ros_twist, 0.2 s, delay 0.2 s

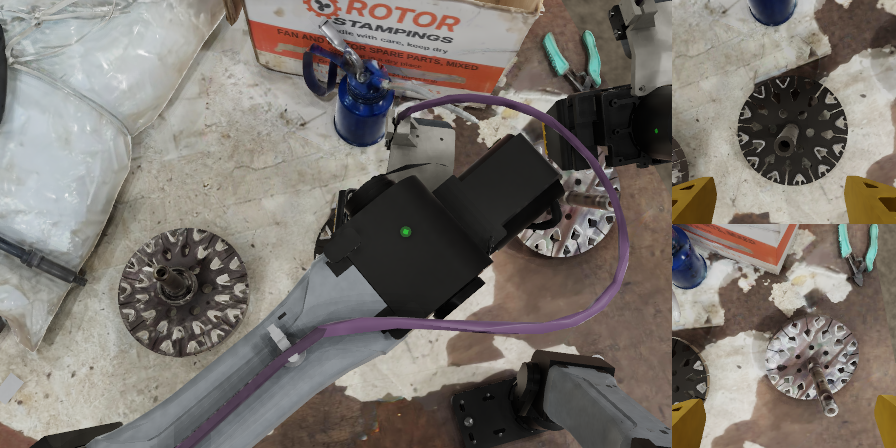R 238 -298 280, 46 -2 -89, -7 -100 -1, 82. L 208 -87 235, 44 -7 -90, -34 -94 -9, 59. Camera 57 10 801, 28 -7 -96, -26 -97 0

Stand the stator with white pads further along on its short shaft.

right_twist: {linear: {x: -0.100, y: -0.053, z: -0.098}, angular: {x: 0.05, y: -0.04, z: -0.07}}
right_gripper: {position: 0.075}
left_twist: {linear: {x: -0.003, y: -0.002, z: 0.001}, angular: {x: 0.00, y: 0.00, z: 0.00}}
left_gripper: {position: 0.060}
